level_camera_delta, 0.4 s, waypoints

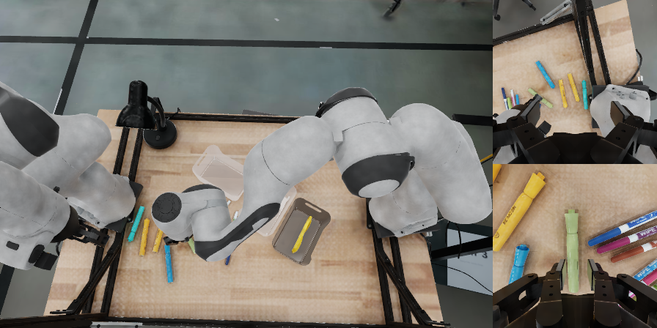R -162 993 201, 0 100 1, 86 -1 50, 27. L -343 692 140, 0 100 0, -95 0 31, 85. Camera 1043, 2 91 42, 100 -2 0

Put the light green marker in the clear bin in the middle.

R497502498499498500500 L500500500500500500500
